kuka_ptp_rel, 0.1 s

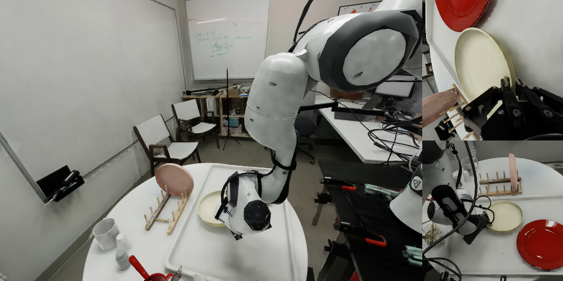R joints 12 60 -7 -108 -101 152 71, 545 -10 39, 34 -49 -80, -48 64 -60, 14. Camera 424 460 670, 30 -84 -44, -95 -30 -7

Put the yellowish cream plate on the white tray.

PTP_REL {A1 0.15, A2 0.02, A3 -0.03, A4 0.00, A5 -0.03, A6 -0.22, A7 0.10}
GRIP(0.3)
